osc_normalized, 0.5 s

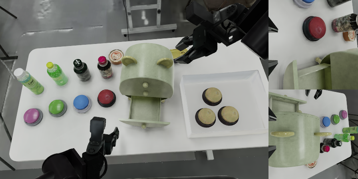R 562 -121 315, 7 64 -76, 99 -11 0, 44. L 366 151 80, 70 -11 -71, -17 -99 -1, 50. Camera 150 -1 909, 43 5 -90, 0 -100 -6

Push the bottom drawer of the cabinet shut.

[0.000, 0.000, 0.000, 0.000, 0.000, 0.000, 0.15, -0.073, -0.733, -0.141, -0.030, -0.144, 0.103, 0.18]
